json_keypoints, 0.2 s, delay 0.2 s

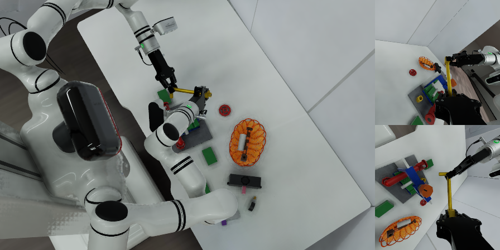R 390 22 224, 61 36 -71, 37 66 65, 21. L 317 108 179, 1 -92 -39, -67 -29 68, 17. Camera 144 -314 1347, 13 24 -96, 87 -49 -1
{"right": {"points": [316.8, -20.8, 308.3, 382.7, 8.7, 210.3, 397.7, 35.8, 237.0]}, "left": {"points": [315.8, 218.9, 225.9, 304.5, 102.8, 192.2, 329.7, 113.8, 166.7]}}

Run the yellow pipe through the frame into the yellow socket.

{"right": {"points": [316.6, -20.9, 307.8, 380.3, 4.4, 205.7, 399.8, 39.8, 240.7]}, "left": {"points": [315.7, 218.7, 225.2, 310.3, 105.1, 185.7, 323.7, 110.9, 172.1]}}
